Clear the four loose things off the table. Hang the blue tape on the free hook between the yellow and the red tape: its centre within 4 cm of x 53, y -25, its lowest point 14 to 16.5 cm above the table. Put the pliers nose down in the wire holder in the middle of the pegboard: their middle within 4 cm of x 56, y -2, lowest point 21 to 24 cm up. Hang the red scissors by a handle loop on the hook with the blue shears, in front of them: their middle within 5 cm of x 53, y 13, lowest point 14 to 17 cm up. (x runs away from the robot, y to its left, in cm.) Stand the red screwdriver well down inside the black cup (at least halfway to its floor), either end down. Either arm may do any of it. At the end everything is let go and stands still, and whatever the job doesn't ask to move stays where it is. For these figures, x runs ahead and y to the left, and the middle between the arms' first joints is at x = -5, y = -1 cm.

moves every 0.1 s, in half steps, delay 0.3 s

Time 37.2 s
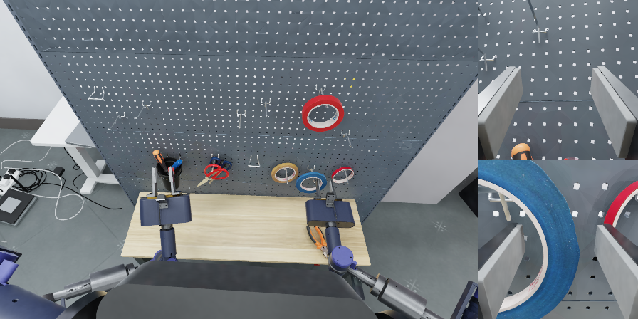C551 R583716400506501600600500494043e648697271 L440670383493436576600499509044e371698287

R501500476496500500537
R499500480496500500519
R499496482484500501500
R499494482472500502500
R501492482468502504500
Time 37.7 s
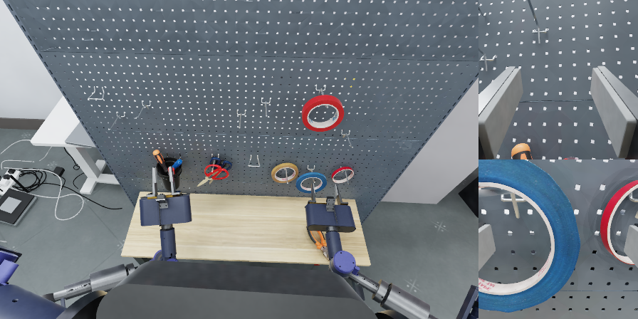C551 R582715396506502600600500494080e649697268 L440670383493436576600499509044e371698287

R501492482466502504500
R499492482466500504500
R499492482466500504500e491502515
R499490484466502504500e481506519
R499490484466502504500
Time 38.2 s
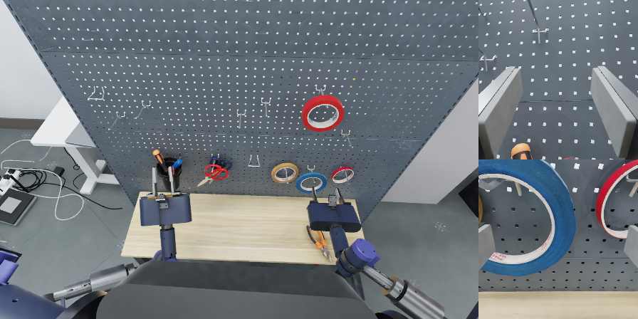C551 R582714390506529595600499494080e651696268 L440670383493436576600499509044e371698287

R497490486474500504500
R497492490480500503500
R500496496490500501500
hold
Re494504494
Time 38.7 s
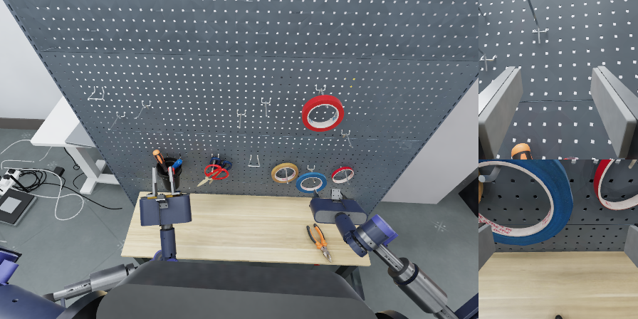C551 R582712385505556583600500494080e648696274 L440670383493436576600499509044e371698287

Re494504494
hold
hold
hold
R504514500494500498500e494502500
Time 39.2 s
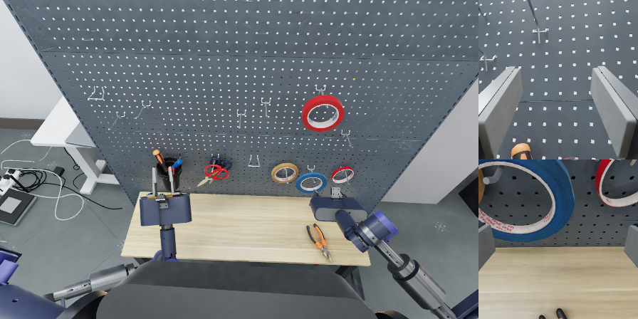C551 R582711385505558582600500494080e646696276 L440670383493436576600499509044e371698287

R514548499481500491500e484504505
R522590497465496486500e472508508
R521616485451492487500e461510512
R516628467441488489500e455510515
R501626450438482496500e451508517
R484608439440478504500e453508517
R474584437446476509500e459506514
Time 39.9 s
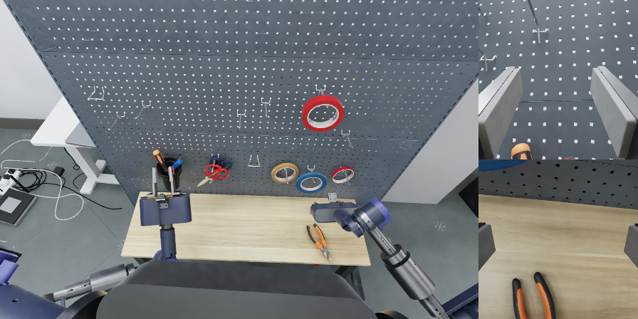C551 R586733382509579560599488501080e640698277 L440670383493436576600499509044e371698287

R471558446461480510500e467504512
R478530465477488509500e480502505
R489508487492496504500e492500502
hold
hold
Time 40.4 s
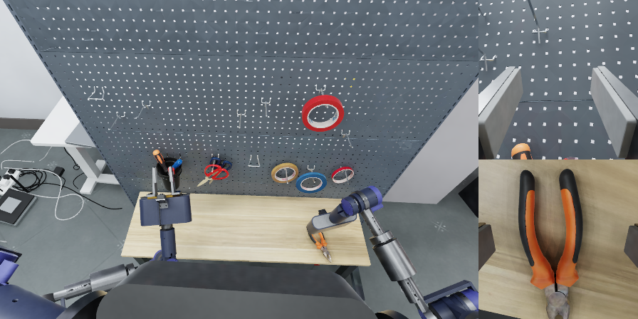C551 R582756367497598518597498525080e630700281 L440670383493436576600499509044e371698287

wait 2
R500510504500496500500
R498518508
R498520508500496500500
R498520508500494500500
R498520506
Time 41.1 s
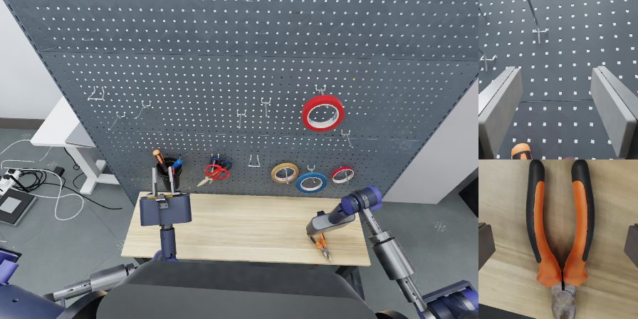C551 R581758367496599516596500527080e629700281 L440670383493436576600499509044e371698287

R498518506500496500500
R498518506
R498518506
R498518504
R498516502
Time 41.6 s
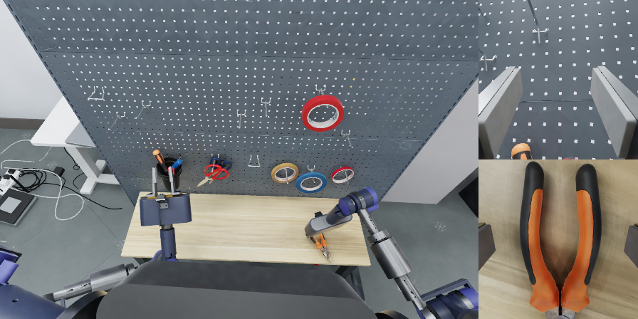C551 R581763369495599516595500531080e629700282 L440670383493436576600499509044e371698287

R498508500500498500460
R500502500500498500460
R500502500500500500460
R500500500500500500460
R500500500500500500460
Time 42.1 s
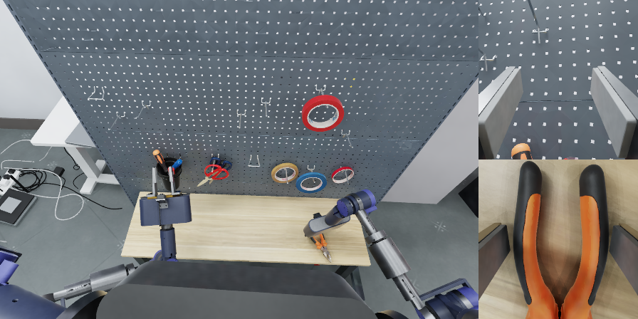C551 R580767369495599516595500532060e628700282 L440670383493436576600499509044e371698287

R500500500500500500460
R496474500502502500490
R492450502506502502490
R478428507516502503490
R468414508522504503490
